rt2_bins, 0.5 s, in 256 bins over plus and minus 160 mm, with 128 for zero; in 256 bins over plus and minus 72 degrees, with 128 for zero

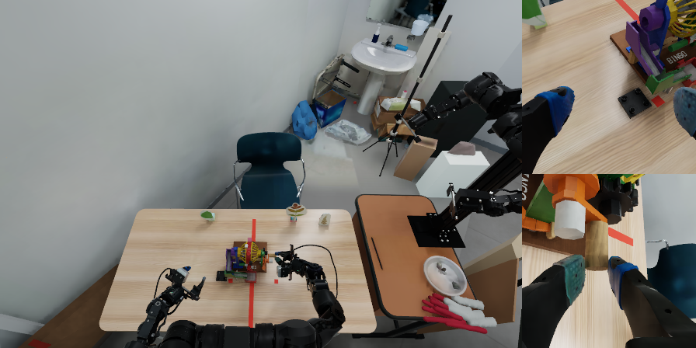R 367 -129 120, 53 74 -42, 64 -2 77, 15. L 270 206 193, 76 -48 -44, -53 -85 1, 75. Camera -68 -62 1273, 62 0 -78, -1 -100 -1

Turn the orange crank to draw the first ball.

0 122 129 143 128 128 128 255 128 128 128 128 128 128 47
